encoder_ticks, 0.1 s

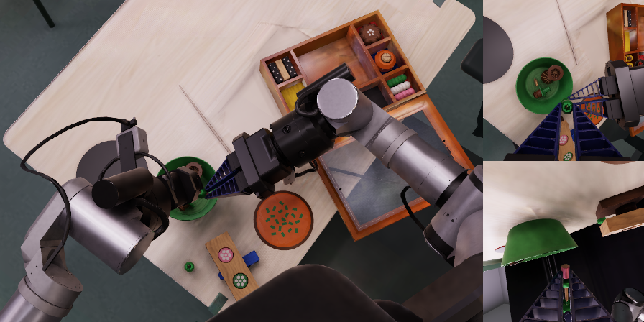R joints -22 -36 18 -73 -106 69 9, 356 -89 82, 9 87 -49, -95 22 23, 10. L joints -57 32 -49 -101 57 73 35, 378 -62 139, 20 -47 -86, -28 -87 41, 17. Camera 136 -16 1105, 23 -14 -96, -54 -84 0
1792,1635,2253,1222,838,2833,2151,10,1401,2407,1487,895,2692,2874,2443,17

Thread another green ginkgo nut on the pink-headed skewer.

1792,1636,2252,1222,839,2834,2151,0,1408,2401,1479,899,2683,2869,2442,0
